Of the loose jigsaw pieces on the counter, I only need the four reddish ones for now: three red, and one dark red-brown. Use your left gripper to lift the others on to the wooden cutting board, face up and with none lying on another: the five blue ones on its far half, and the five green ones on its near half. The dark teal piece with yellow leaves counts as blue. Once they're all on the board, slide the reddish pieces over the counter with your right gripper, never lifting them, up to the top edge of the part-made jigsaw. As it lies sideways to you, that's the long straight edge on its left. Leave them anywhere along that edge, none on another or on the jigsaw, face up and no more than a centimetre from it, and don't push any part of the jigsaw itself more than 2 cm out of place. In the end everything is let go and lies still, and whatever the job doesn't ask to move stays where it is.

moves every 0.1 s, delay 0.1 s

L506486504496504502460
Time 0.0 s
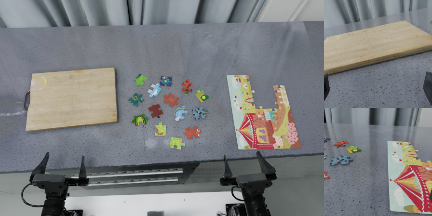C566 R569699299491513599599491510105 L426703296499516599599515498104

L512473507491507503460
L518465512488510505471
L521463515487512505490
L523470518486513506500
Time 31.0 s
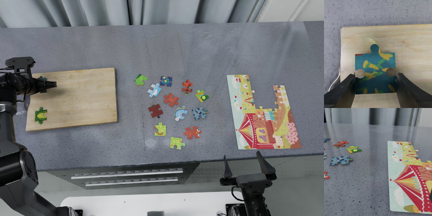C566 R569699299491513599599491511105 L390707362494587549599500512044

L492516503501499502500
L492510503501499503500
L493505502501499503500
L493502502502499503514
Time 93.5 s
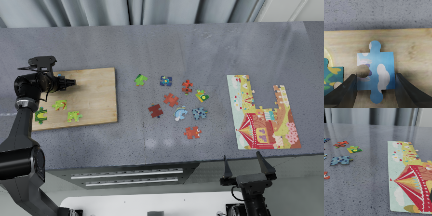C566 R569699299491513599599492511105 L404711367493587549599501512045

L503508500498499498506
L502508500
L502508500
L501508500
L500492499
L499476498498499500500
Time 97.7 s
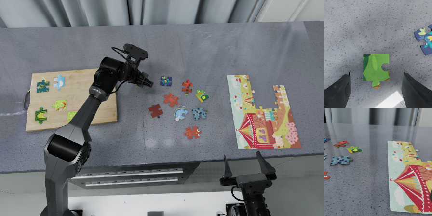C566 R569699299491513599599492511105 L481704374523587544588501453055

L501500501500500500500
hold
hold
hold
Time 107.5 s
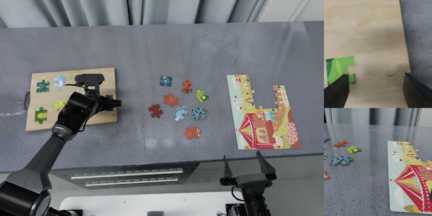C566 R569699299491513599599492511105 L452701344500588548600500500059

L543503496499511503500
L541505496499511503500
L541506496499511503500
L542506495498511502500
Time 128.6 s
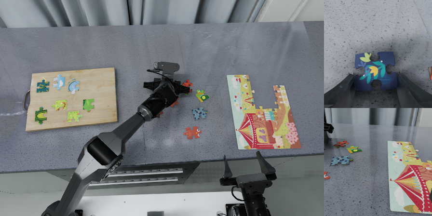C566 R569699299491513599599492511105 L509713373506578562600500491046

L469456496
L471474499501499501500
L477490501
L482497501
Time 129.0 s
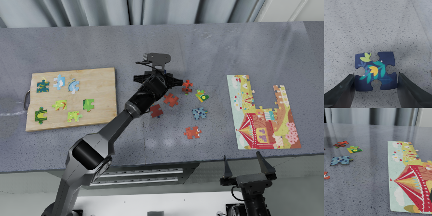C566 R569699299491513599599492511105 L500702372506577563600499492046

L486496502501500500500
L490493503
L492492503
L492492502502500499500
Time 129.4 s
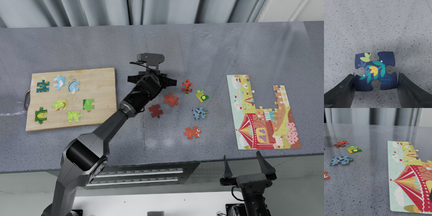C566 R569699299491513599599492511105 L495702372505578563600500493046

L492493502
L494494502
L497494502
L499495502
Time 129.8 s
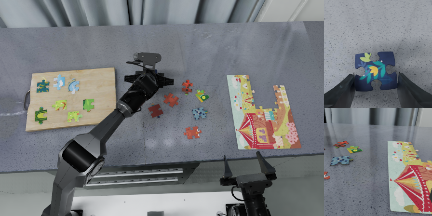C566 R569699299491513599599492511105 L493702372504578563600499494046

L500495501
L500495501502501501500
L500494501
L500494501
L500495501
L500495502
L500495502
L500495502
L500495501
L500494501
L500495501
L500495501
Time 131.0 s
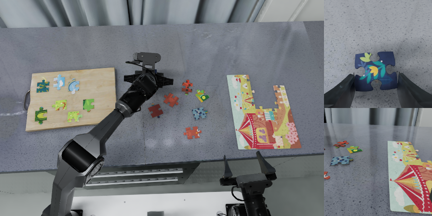C566 R569699299491513599599492511105 L492702372504577563600500494046

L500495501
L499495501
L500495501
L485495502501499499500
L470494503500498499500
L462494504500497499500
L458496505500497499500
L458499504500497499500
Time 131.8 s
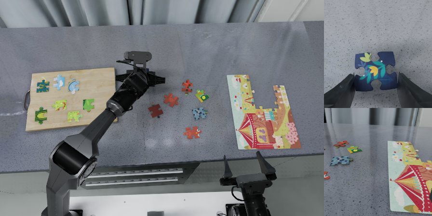C566 R569699299491513599599492511105 L482700372502578563600500498046

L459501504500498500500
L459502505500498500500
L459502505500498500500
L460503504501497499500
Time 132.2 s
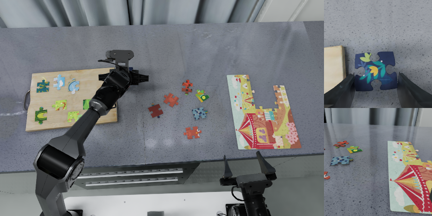C566 R569699299491513599599492511105 L467700373499578562600500502046

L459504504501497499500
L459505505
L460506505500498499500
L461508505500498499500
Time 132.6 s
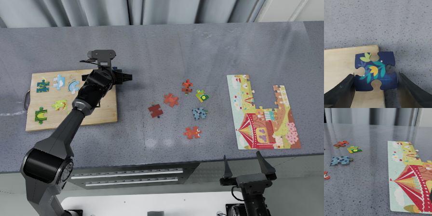C566 R569699299491513599599492511105 L452701373496578562600500506046

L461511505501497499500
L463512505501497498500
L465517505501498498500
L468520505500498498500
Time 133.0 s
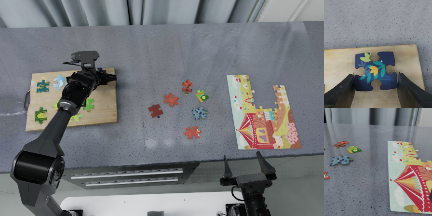C566 R569699299491513599599492511105 L438705373494578562600501510046

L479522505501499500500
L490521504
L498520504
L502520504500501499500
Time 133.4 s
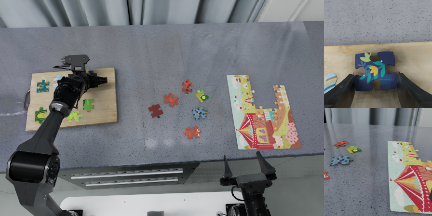C566 R569699299491513599599492511105 L432710373492578562599502510046

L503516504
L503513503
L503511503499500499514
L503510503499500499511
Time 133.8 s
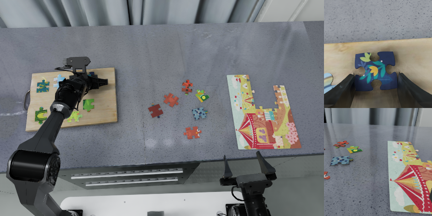C566 R569699299491513599599492511105 L432711373492578562600502510050

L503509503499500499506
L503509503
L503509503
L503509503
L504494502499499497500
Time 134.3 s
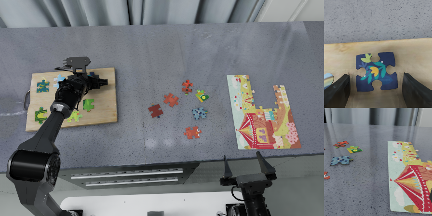C566 R569699299491513599599492511105 L432712373492578562600503510056

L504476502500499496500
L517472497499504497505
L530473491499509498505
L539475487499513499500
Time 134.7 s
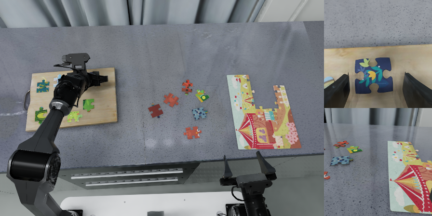C566 R569699299491513599599492511105 L435706373495579561600500508060

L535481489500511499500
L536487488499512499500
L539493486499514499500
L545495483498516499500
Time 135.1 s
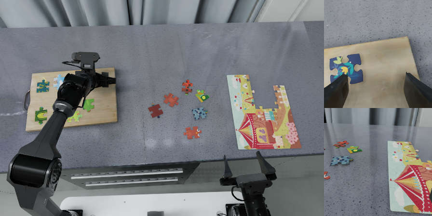C566 R569699299491513599599492511105 L447703370504580560600501493061

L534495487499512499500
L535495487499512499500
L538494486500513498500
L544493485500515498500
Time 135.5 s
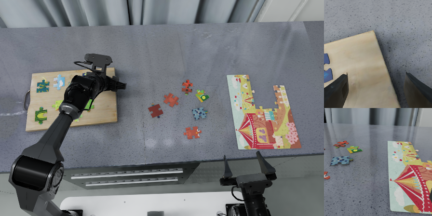C566 R569699299491513599599492511105 L456702367511581558598501481061

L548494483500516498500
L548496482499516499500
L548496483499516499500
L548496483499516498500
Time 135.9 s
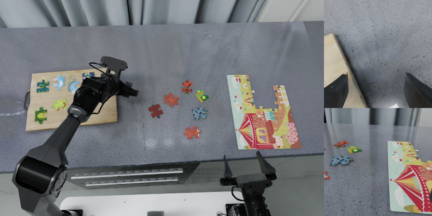C566 R569699299491513599599492511105 L470701363520581555594501465061

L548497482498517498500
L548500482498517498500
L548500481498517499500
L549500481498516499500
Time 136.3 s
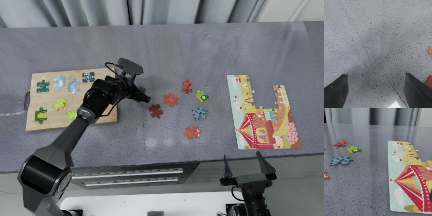C566 R569699299491513599599492511105 L483700358530581551586501449061

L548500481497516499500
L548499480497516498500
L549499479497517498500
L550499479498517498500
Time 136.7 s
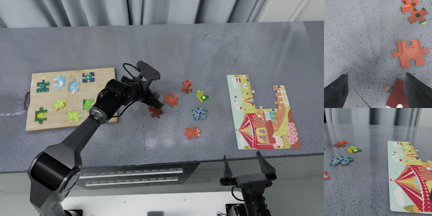C566 R569699299491513599599492511105 L497700354537582544576500435061

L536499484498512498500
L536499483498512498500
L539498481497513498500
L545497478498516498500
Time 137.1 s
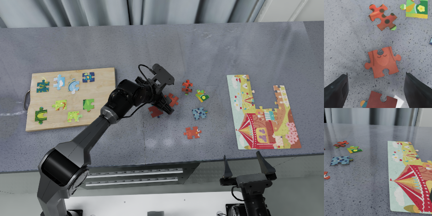C566 R569699299491513599599492511105 L508701351542582538566501425061

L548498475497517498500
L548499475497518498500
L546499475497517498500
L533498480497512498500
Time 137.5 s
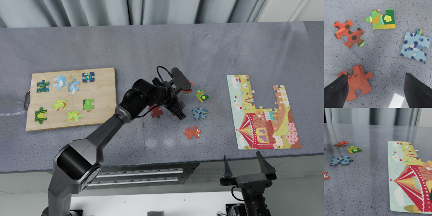C566 R569699299491513599599492511105 L522702347547583530552501415061

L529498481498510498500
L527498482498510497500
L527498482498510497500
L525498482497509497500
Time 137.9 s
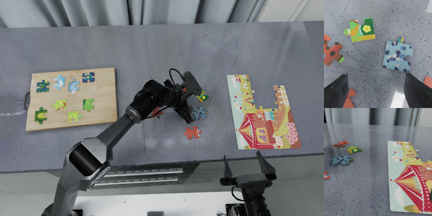C566 R569699299491513599599492511105 L529704345549583526544502410061

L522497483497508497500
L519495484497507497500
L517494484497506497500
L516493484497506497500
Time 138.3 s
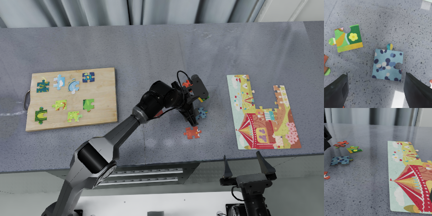C566 R569699299491513599599492511105 L533705343550584522539501408061

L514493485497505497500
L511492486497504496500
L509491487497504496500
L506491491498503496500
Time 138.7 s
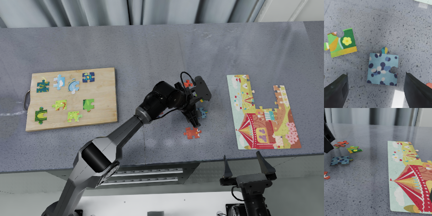C566 R569699299491513599599492511105 L535706342550584521537501407061

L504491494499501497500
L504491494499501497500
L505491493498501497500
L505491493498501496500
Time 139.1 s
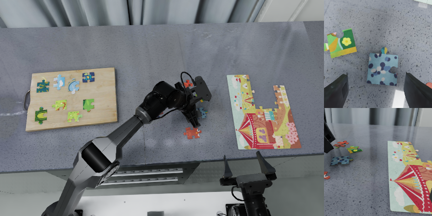C566 R569699299491513599599492511105 L535706343550584521537502407061

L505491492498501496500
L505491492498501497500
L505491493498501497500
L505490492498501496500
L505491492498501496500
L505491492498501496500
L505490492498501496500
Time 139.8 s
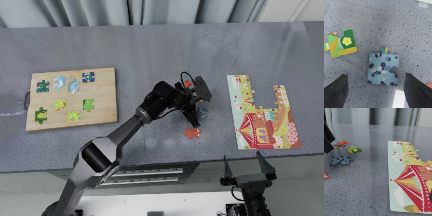C566 R569699299491513599599492511105 L535706343550584521537502407061

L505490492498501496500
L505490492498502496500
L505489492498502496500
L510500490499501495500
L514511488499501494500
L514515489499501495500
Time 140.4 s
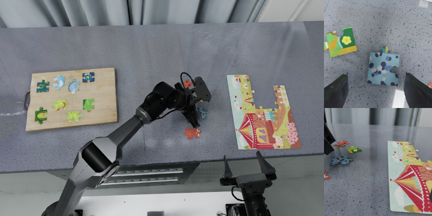C566 R569699299491513599599492511105 L535710343549584522537502407061

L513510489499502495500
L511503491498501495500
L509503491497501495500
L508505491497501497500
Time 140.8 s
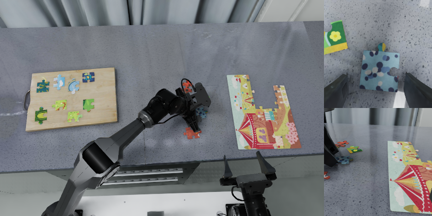C566 R569699299491513599599492511105 L536715342550584522537502407061

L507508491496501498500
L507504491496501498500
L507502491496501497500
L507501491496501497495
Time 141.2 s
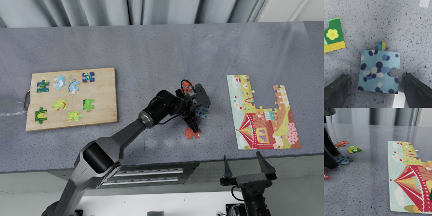C566 R569699299491513599599492511105 L537717342550584522537502407061

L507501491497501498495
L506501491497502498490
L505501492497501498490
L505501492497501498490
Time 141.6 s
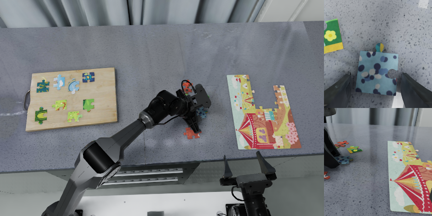C566 R569699299491513599599492511105 L537717341551584521537501407049

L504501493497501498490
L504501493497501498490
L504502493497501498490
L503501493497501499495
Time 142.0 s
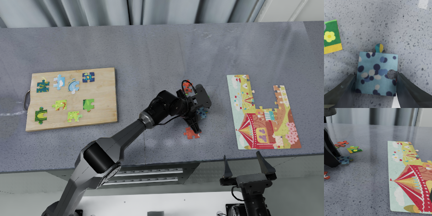C566 R569699299491513599599492511105 L538717341551583521537501407044

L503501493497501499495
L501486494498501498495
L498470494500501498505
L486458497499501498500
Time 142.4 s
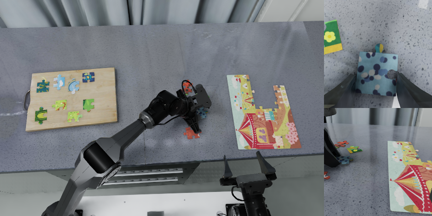C566 R569699299491513599599492511105 L537716341550584521536502407044

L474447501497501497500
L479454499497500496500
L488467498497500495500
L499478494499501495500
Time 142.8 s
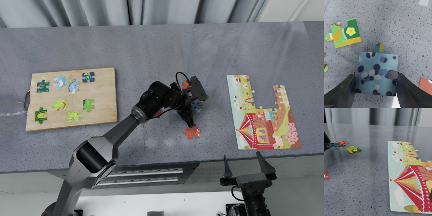C566 R569699299491513599599492511105 L530706344549584522538502408044

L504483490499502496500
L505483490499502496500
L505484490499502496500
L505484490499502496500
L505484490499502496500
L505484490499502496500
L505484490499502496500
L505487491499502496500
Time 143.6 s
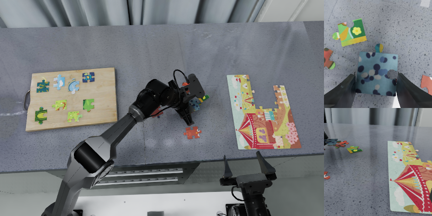C566 R569699299491513599599492511105 L530703344550584522538502407044

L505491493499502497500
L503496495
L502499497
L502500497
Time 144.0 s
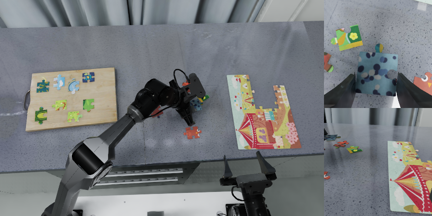C566 R569699299491513599599492511105 L530702343552583521537501407044

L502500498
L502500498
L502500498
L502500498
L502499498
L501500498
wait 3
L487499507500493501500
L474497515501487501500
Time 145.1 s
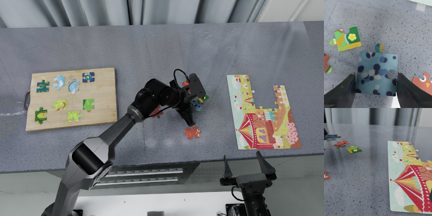C566 R569699299491513599599492511105 L530701342552583521536500407044

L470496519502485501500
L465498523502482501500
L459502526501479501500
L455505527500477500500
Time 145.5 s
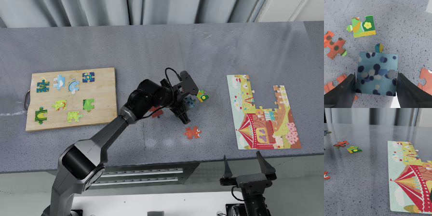C566 R569699299491513599599492511105 L521700345547583529551502414044

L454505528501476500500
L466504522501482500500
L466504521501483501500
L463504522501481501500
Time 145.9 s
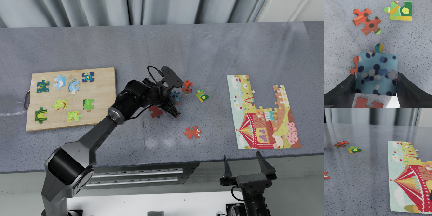C566 R569699299491513599599492511105 L509700350540583538567501426044

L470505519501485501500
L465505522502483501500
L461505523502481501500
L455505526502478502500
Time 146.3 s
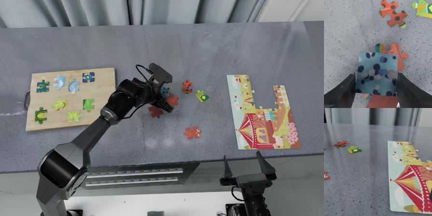C566 R569699299491513599599492511105 L498700354532584545581501441044

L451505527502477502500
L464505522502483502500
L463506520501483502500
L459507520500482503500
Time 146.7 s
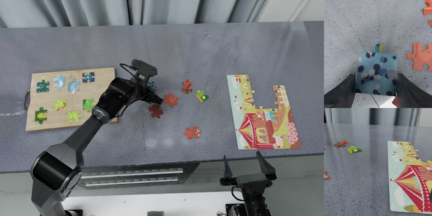C566 R569699299491513599599492511105 L488700358524584549590500456044

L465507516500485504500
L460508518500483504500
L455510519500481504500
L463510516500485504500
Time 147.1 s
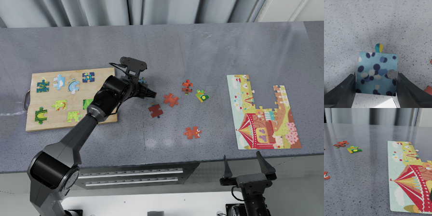C566 R569699299491513599599492511105 L479700361515584552596500473044

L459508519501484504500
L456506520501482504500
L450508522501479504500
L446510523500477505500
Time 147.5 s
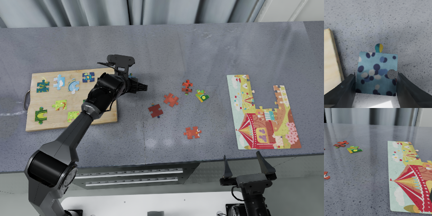C566 R569699299491513599599492511105 L468700365505584554600499491044

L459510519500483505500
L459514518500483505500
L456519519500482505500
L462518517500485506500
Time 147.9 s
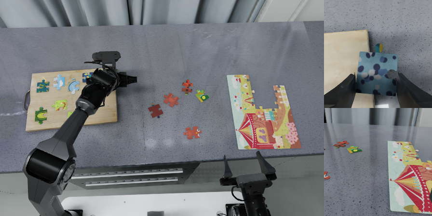C566 R569699299491513599599492511105 L458701369495584555599499510044

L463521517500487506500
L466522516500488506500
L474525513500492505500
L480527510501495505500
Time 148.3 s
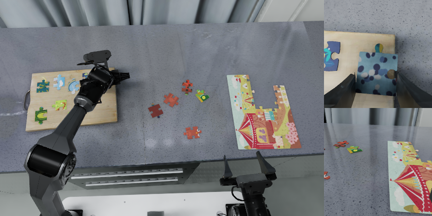C566 R569699299491513599599492511105 L451706372488584553597499523044

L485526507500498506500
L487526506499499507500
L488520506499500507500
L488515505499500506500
